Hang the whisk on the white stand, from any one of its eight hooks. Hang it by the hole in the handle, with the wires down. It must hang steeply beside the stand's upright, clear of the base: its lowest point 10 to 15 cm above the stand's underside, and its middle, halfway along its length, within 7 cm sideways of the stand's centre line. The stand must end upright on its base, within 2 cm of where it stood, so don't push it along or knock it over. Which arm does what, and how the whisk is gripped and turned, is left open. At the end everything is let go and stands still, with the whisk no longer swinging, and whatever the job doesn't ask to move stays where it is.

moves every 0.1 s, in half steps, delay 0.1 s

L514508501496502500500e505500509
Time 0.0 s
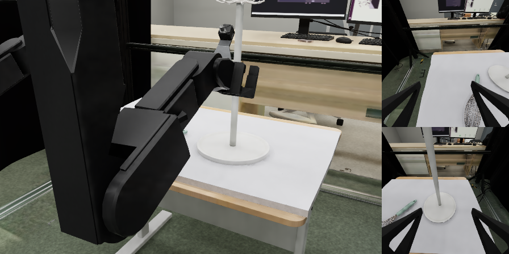C522 R524553446543538582588500453099e479562338 L427550500546536581587502450099e361562405

L546532504486510503500e513500532
L597562501473522506500e530498561
L641584499463532512500e547492595
L661602488457540522500e558482616
L659612477456544532500e566470626
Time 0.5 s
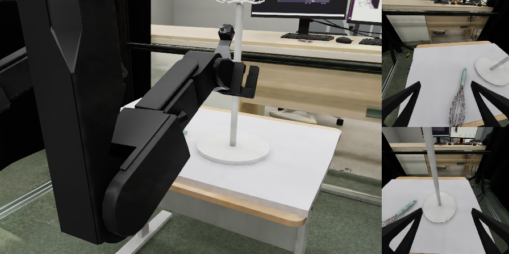C522 R524553446543538582588500453099e479562338 L449561498557552563576494436099e367561417

L633616476458542544500e567456632
L595616481463536553500e566444630
L553606493471528558500e560434620
L512594509477520561500e553432603
L483574523483512555500e543436586
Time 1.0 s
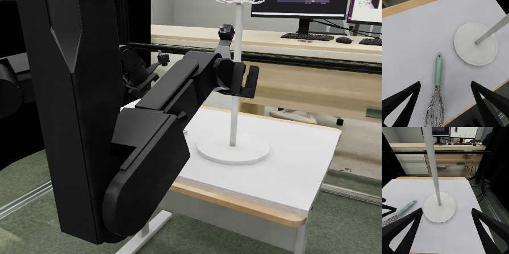C522 R524553446543538582588500453099e479562338 L478581490550583524554491417099e383551445

L471552530488504544500e531446563
L467536528494500531500e515466540
L474522519497498515500e503484517
L481514511499498507500
L484510509
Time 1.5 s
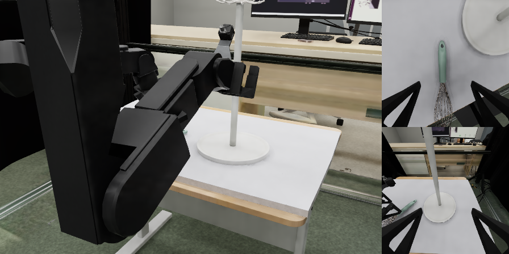C522 R524553446543538582588500453099e479562338 L476591493525596513549499413099e391541458

L484508509
L484508509
L485508511
L489508509
L493504504
hold
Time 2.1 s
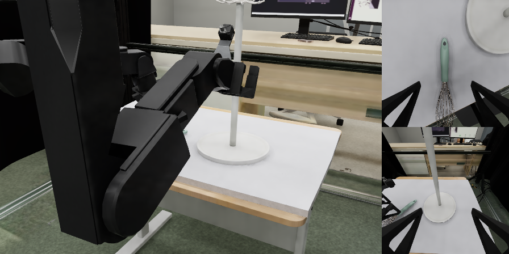C522 R524553446543538582588500453099e479562338 L475592494523596513550499413099e391540458

hold
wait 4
L511524508500500500460
L518546515500500500460
L514560513497498504469
L518554499495500503485
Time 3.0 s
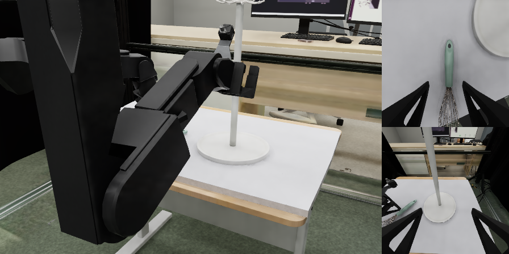C522 R524553446543538582588500453099e479562338 L475597498524596514551500414059e392539459

L517544493
L511534499
L510526497
L510520494
L511518491
